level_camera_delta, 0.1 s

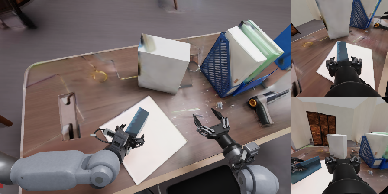R 310 623 282, -31 28 91, 94 -3 33, 90. L 32 759 239, 34 71 62, 88 -1 -47, 90. Camera 853, 10 87 48, 99 -11 0

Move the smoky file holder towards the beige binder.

L498500502501500501459
